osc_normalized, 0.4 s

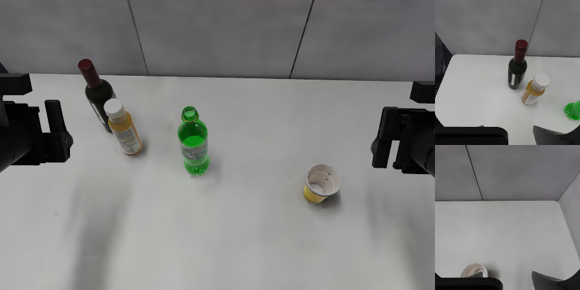R 340 -313 238, 76 -2 -65, -1 -100 1, 73. L 341 310 240, 76 0 -65, 1 -100 1, 74. Camera 50 -7 796, 46 2 -89, 3 -100 -1

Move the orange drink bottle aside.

[-0.103, 0.049, -0.152, 0.014, -0.068, 0.090, -0.98, 0.010, -0.142, -0.141, 0.028, -0.178, 0.114, -1.00]
